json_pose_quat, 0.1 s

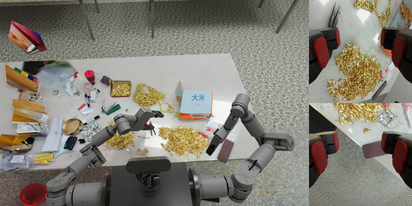R 300 -444 149, -1 -2 -100, 65 -76 1, 106. L 564 -63 65, 35 -52 -78, 43 -65 63, 106. Camera -147 -10 1380, 56 -3 -83, -6 -100 0
{"right": {"position": [0.300, -0.444, 0.149], "rotation": [0.008, 0.938, 0.347, -0.008], "gripper": 0.106}, "left": {"position": [0.564, -0.063, 0.065], "rotation": [0.317, 0.904, 0.271, 0.098], "gripper": 0.106}}

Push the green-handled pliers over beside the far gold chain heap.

{"right": {"rotation": [0.007, 0.938, 0.347, -0.008]}, "left": {"position": [0.566, -0.063, 0.062], "rotation": [0.314, 0.904, 0.273, 0.100]}}
